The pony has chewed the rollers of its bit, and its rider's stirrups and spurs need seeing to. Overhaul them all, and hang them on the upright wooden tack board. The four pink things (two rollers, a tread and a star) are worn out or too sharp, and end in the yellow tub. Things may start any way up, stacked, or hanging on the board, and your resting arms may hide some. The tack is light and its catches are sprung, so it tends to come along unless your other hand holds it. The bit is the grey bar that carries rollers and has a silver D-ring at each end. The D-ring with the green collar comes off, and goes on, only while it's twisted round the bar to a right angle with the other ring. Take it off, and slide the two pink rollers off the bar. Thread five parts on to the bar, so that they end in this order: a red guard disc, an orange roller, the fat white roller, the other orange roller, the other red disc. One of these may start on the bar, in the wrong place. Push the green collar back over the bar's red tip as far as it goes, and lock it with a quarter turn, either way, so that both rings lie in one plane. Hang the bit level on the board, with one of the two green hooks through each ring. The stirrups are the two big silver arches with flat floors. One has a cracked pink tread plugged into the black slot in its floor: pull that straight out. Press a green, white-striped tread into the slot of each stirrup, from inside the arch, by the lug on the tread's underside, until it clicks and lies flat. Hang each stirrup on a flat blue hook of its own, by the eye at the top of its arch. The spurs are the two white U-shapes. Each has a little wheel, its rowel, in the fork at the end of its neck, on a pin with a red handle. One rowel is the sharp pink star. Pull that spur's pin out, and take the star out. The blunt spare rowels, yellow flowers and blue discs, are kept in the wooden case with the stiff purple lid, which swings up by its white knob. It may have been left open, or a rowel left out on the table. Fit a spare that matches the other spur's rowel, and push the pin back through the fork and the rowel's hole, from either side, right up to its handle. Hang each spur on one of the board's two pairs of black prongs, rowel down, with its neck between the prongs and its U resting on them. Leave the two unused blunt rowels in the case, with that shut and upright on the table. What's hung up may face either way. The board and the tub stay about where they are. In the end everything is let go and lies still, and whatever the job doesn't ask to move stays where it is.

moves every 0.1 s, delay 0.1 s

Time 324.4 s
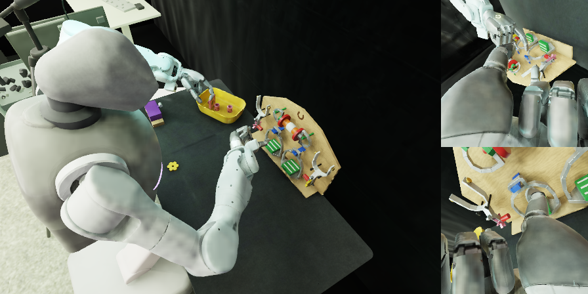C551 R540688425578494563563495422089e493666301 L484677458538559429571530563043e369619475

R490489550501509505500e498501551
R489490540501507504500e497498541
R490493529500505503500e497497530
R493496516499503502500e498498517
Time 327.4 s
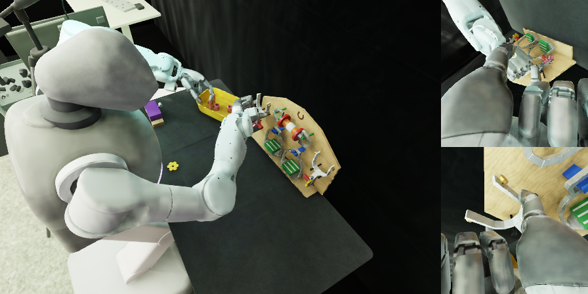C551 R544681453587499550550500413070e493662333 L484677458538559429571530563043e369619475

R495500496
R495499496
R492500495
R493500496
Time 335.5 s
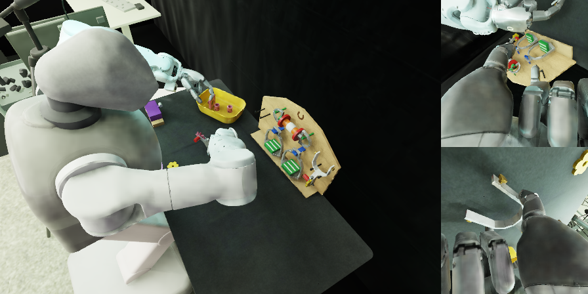C551 R497721423477597503444489418070e508627331 L484677458538559429571530563043e369619475

R508503501500492488490e499502502
R507502501499493490490e499502502
R506502501499494492490e499501502
R505501502500496494490e499501502
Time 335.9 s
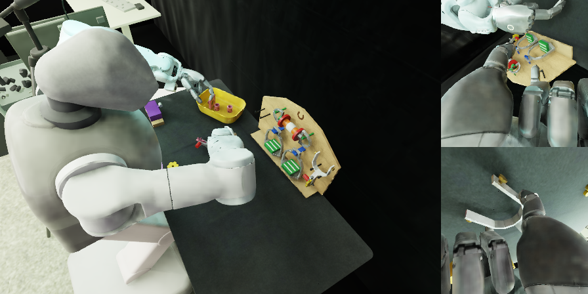C551 R500722423494600500453497412070e508628332 L484677458538559429571530563043e369619475

R504500501500497496490e500500501
R502500501500498497490e500500500
Re500500500
hold
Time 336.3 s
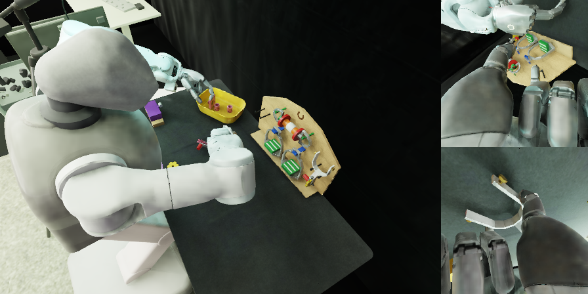C551 R502722423500600499457499410070e508629332 L484677458538559429571530563043e369619475

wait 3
R500501500
R500503500500501501490
R500504500
R500503500
R500503501
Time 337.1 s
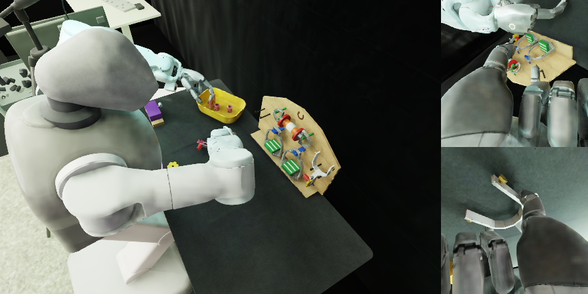C551 R502723423499600499456499410070e508629333 L484677458538559429571530563043e369619475

R500503501
R499504500
R500504500
R500504500
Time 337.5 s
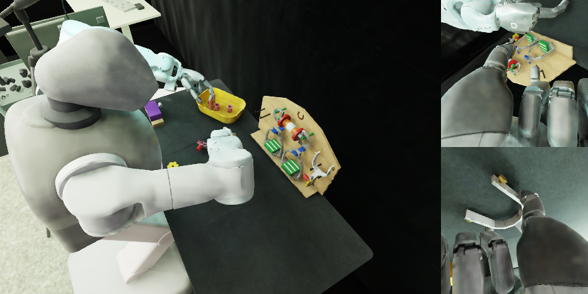C551 R501725423499600499456499410070e507630333 L484677458538559429571530563043e369619475

R500504500
R500504500
R500503500
R500502500
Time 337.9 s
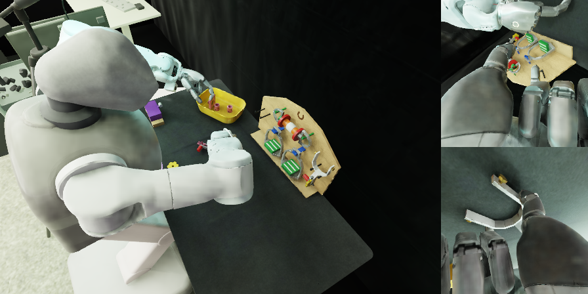C551 R502726423499600499456499410070e507631334 L484677458538559429571530563043e369619475

R500502500
hold
R500501500
R500502500
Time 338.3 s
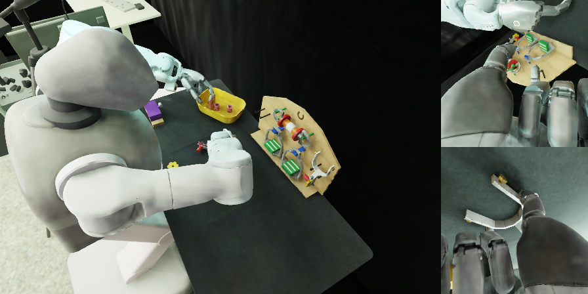C551 R502727423499600499456499410070e507632334 L484677458538559429571530563043e369619475

R500502500
R500502499
R500500500
hold
R500500499
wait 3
L500501499e501500500
L501504496503503500500e503500501
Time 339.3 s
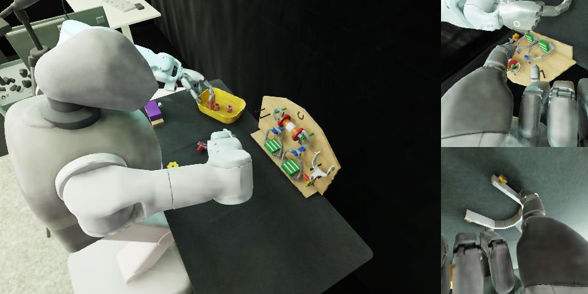C551 R502727424499600499456499410070e507632334 L484677458538559429571530563043e369619475

L501508492507506500500e506501501
L500513488509509500500e509502502
L500517484511512500500e512502502
L500519482514514499500e514502502
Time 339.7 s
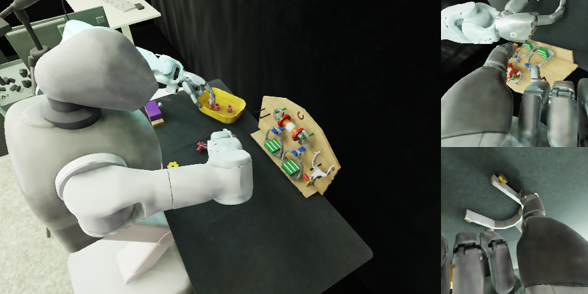C551 R502727424499600499456499410070e507632334 L484682454530567432578523558043e372620475

L499521480515516499500e515503502
L498523478516518499500e517503502
L496525478517520499500e519503501
L496525479518522498500e519503501
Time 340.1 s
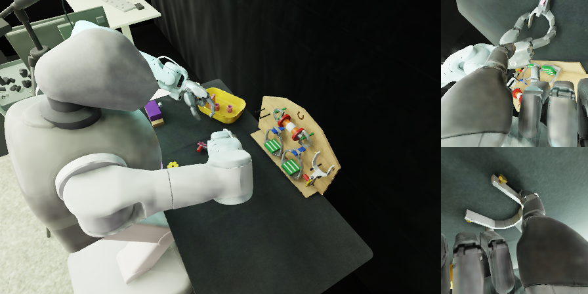C551 R502727424499600499456499410070e507632334 L483692446515582445592509539043e379621476

L495526479518523498500e520504500
L494526480517523498500e520504500
L494524482516522497500e519503499
L494523484515522497500e518503499
